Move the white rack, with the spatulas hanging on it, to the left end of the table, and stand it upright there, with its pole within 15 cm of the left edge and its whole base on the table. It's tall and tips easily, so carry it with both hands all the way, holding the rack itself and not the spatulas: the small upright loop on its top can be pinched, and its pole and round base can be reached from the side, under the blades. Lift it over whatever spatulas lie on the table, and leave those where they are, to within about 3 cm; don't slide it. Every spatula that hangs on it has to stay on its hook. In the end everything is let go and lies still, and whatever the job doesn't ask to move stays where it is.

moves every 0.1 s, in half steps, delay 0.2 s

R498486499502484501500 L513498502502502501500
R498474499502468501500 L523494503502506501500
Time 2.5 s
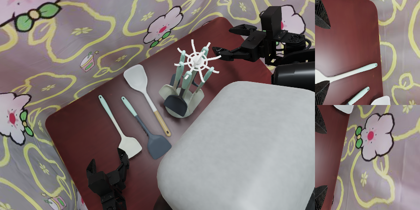C576 R553662353442559556569500573093e605652247 L448696255469559574592498540093e501623135

R509456505502466501500 L543496504504510500500e464478477
R507442504503466504500 L554490508507514499500e457474474
R504432505504464505500 L566498507505516498500
R504434505504464505500e547472567 L565496509506514501500
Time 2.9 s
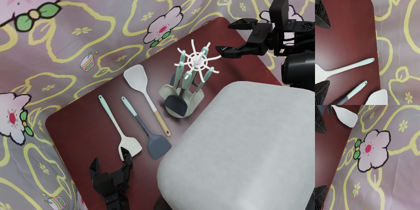C576 R552655351429558541551501586093e612649254 L454694256472556578593498536093e498621132

R503432504504466505500e544468568 L566498511507516499500
R503434499504466505500 L566500511507516499500e477494493
R499434497504464505500 L563500512506514501500e478498495
R497434496502464505500 L564500515504514500500
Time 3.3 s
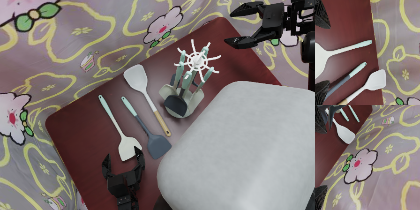C576 R551641350418554521525501597093e621643268 L466693258480552583597497525093e495618130

R494434495502464505500e539446565 L562498519507514499500
R493434492502464505500e542438562 L560498519509516500500
R495440488500466504500 L560504519507516499500
R488440485500464504500 L559504521506514501500
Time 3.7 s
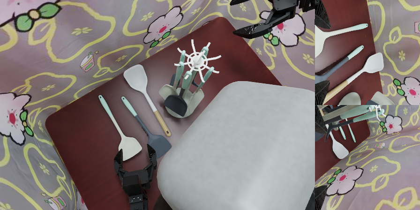C576 R550628347414550497497500600093e627635281 L478692262488547587599496515093e492619130

R482442477500462504500e518440557 L560502524508514502500
R481442475500464504500e523434552 L561504525509516500500
R481452472498464504500 L559506526507516499500
R477456466497462505500 L557506525507514499500
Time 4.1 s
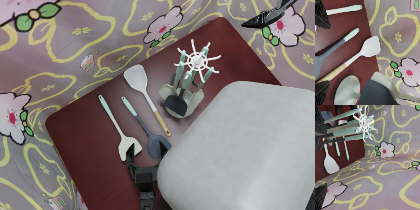C576 R547615342416547474470500595093e631624293 L490693266497542591600497504093e491623132

R471462460497464505500e503444542 L556504527509514500500
R468466457498464504500e508436538 L558508527508514502500
R468480452497464501500 L557508529508514502500
R468488452496464503500 L553506527507514499500
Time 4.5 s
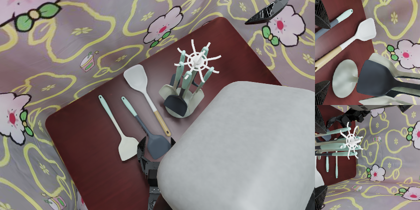C576 R541606334424543451445499584093e631614302 L501694271507537593600498494093e490628136

R479494471496478503500 L533504519504508500500
R482496477499482502500e503464517 L526504515504506500500
R481498472499480502500e502460519 L529504517504508500500
R483504476498482499500 L528506516504508500500
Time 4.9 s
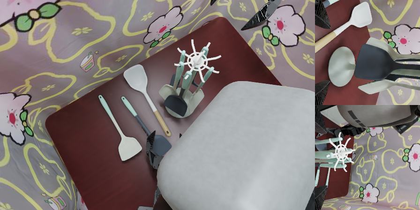C576 R536604325436540435429500570093e629608308 L510695275514533593599498486093e490633140

R486502479497484501500 L522502514503506499500
R490500488499490502500e497484510 L514502507
R491500491e507474504 L512502508502502501500
R495502493498498499500 L512502508502504501500
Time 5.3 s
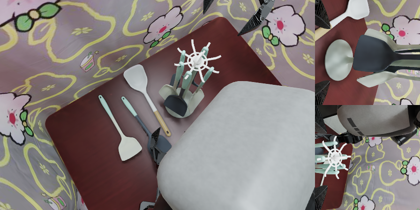C576 R533604320444539427421500561093e627605311 L515696278518531593598499481093e490635143

R493502487497494501500 L512502508
R493502487 L510502507503502499500
R494502490500496500500e505480503 L512502506e489508508
R494502490e507476504 L511502505502504501500e486508509
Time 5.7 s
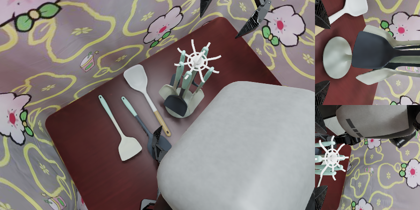C576 R532604319445538425419500559093e627602312 L517697279520530593598499479093e490637144

R496502494500498500500 L512502504
R497500496 L505502503
hold
hold
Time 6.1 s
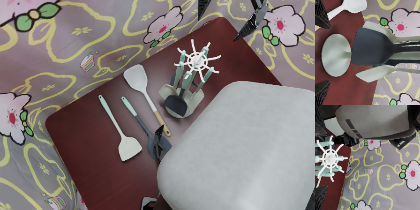C576 R531604317447538424418500558093e628600312 L518697280521530593597500478093e489638145

hold
hold
R493504487500498500460 L507510522500500500460
R487508478500498500460 L514520543500500500460
R482512470500498500460 L515520562500500500460
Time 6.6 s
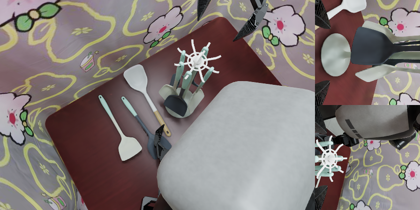C576 R530604317447538424418500557090e628600312 L519697281522530593597500478090e490639146

R482516469498500499473 L517522567500500500476
R485514472498500499489e509488496 L512516560503500499490e490536555
R490516477e508486497 L511514553e481532551
R490514479 L510514546
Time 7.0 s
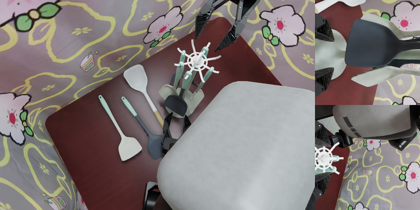C576 R527606311447537424418499557047e628601312 L522702292521530593598499478048e493645156

R492512480 L511512539
R492512485 L508510533
R495510488 L504508527e476516530
R496508491 L504506522e468514528
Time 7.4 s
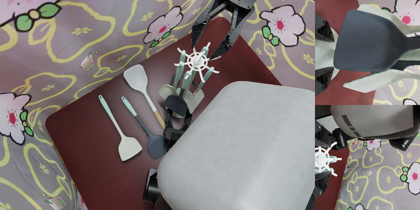C576 R525609307447538424418499557045e629600311 L524705301522529593597499477047e491650164

R497508492 L505506516
R496508494 L505506512
R496506494 L502504510
R496506494e501488503 L501504512e477506518
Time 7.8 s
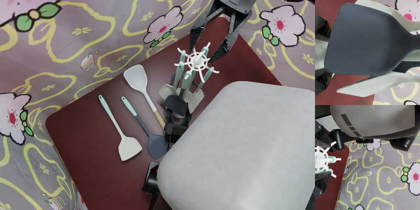C576 R524610306447537424418500557045e629600311 L525706305522529593597500477047e488653169

R498506495e501488503 L501504512e472508519
R499506497 L503504511
R499502497500498500460 L504504505499500502460
R499500497500498500460 L499502502497500501460
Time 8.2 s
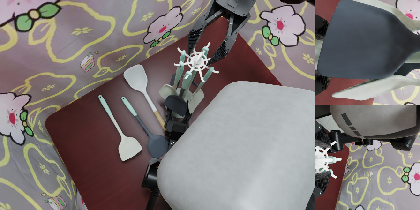C576 R523611305447537424418500557045e630599311 L525706308522529593597499477047e485654172

R498500499500500500465 L500500500500500500464
R499502502501500498484 L500496500501500498483
R500502500501500498495 L500496500501500498483
R500502500500500500495 L499496502500500500482
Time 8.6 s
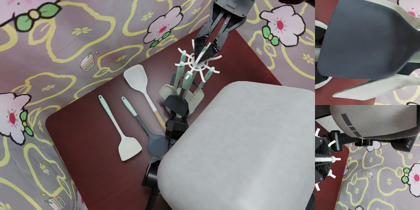C576 R523611304448537423417500556006e629599311 L526707308522530593597500477019e485654173

R502502501500500500495
hold
hold
hold
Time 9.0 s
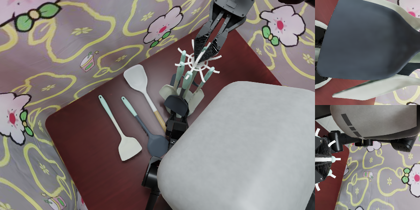C576 R523611304448537423417500556006e629599311 L526707308522530593597499477019e485654173

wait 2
R500492500 L500488500
R500484500 L500480500
R499464502 L499460502
R497446501 L500442504e480496490
R498434499 L499430506e478496491
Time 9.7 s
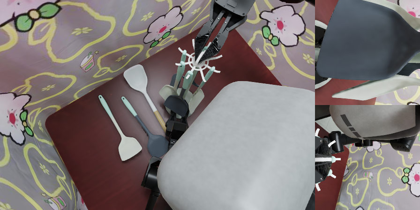C576 R523610305448538423417501556006e629599312 L525706307522532592597500477018e484654172

R498430499 L502426505
R499436497 L502432505
R499448497 L502442505
R498468499 L500464504
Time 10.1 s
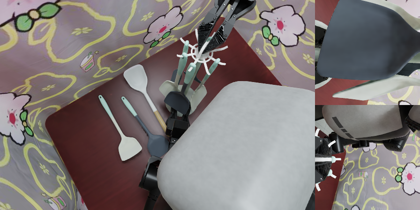C576 R523599305448538423417501556006e627597314 L525695307522532592597500477018e482653170

R498484499 L501480503
R497492501 L501490503
R499494502 L503490504
R499494502 L503490504
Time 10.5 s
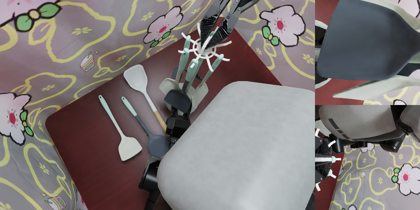C576 R523594304449538423417501556006e626596315 L525690308522531592597500477018e481652168

R497494501 L501490503
R498494499 L501490503
R500494500 L503490504
R493494496 L496490500503498499490
R488494494501502503495 L490490497503496499490
R472494485501504503495 L476490490503492499490
R462492478502506501495 L464490482503488499490
R449492467502506501495 L451488473503486499490
R440492463501506503495 L442488468503484499490
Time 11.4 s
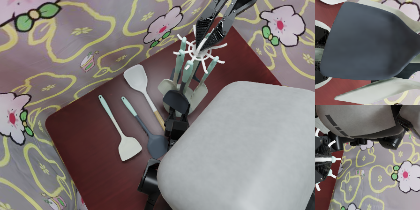C576 R519594303447538424418501558006e624597316 L522690306518531593598500481018e481651166

R452494471 L452490475504486500490
R453492469501504503495 L454490476503486499490
R441492465501506503495 L446490470503484499490
R438492459501504503495 L439488466503484499490
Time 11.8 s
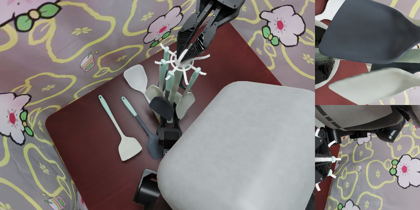C576 R509594297443538427421501562006e619600319 L511690299508531595600500492018e480648159

R462492474 L465490480503490499490
R463490472503502504495 L463488481504490500490
R446492465502506501495 L448488474503486499490
R438494459502506501495e430524518 L436490467502482501490
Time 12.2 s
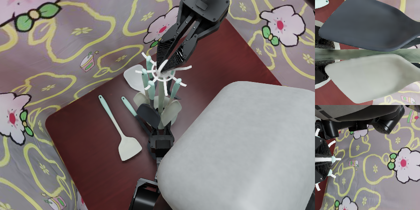C576 R499594291440538429424501565006e611602322 L501690293499531595600500501018e478644153

R461492471e450520510 L457488478504488500490
R461492471503502504495 L457488478504488500490
R445492467501506503495 L445488472503484499490
R437492461501506503495 L434490466502482501490
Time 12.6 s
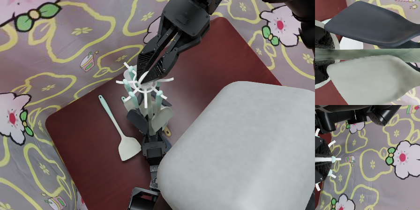C576 R489594285438538432426501568006e600606325 L491690287490531595599500511018e477640148

R459492470 L456488480504488502490
R459492470501502503495 L458490481504488502490
R446494465502506501495 L448490471503486499490
R437494461502506501495 L437490465502484501490
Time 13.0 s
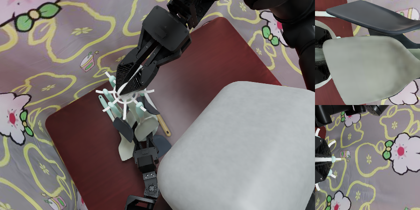C576 R478594279435538435429501571006e589607327 L481690281480531593598500521018e477637144

R460492473e443510498 L455490479504488502490
R459492475501502503495e443512493 L455490479504488502490
R444494469499506502495 L443490471502484501490
R436494463499508502495 L432492465502482501490
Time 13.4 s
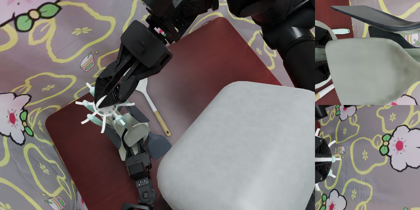C576 R468594273433539437432500573006e577609327 L471690276471531591595499531018e477633140

R460492473 L457488478504488502490
R461492471501502503495 L456488477504488502490e513488489
R445494467502504501495 L443492471502484501490
R435494460502504501495e445478494 L432492465502482501490
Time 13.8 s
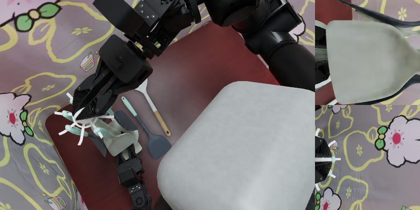C576 R458594267430538440435500576006e565610325 L461690269462531587592500540018e477630138

R460494473e474474502 L456490477504488502490
R460494473500502500495 L456490477504488502490
R445494467500504500495 L441492470502484501490
R437494461501504503495e450476488 L431492464501482503490
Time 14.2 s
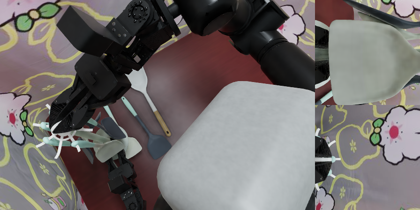C576 R448594261428538442437500578006e556607323 L451690263454531583587499549018e478628136

R464494475e479474501 L456492480503488504490
R464496475 L457494478503488504490
R447498468 L444496469502486501490
R452496471 L447494473501486503490
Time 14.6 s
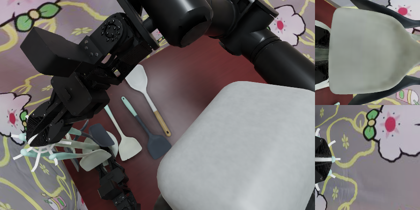C576 R438594255427538443439500579006e549604321 L441690258445531578582499557018e479626134

R463504476e481474497 L457502478501488503490e515504501
R462512478e485474499 L459510479504490502490
R470528484 L468524484502492501490
R480534492 L475532492501494503490
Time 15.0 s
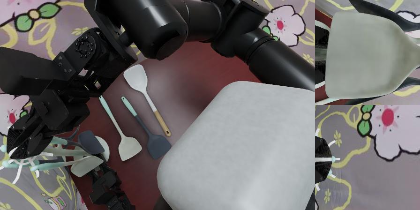C576 R429596249427538443439501579006e543602319 L432692252439531573576499564018e480626134

R490538497 L486536497
R496536498e515500510 L493534501
R500524500e518490514 L496522503
R502518501 L497516505
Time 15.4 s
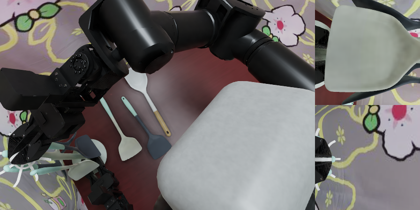C576 R426604247427538443439500579006e542603318 L429699250437531571574500567018e482629137

R500516500 L495514504
R500516500 L496514503
R500512500 L497510501
Re506482510 L496502503
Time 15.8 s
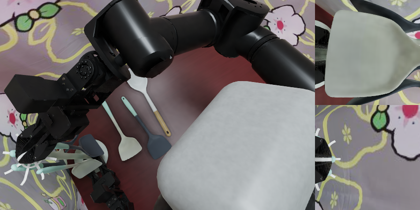C576 R426608247427538444439500579006e545603320 L429704250437531571574500567018e483632139

R497502501e506478510 L496500503
R497504501 L495500504
R497506501 L497504505
R499506502 L497504505
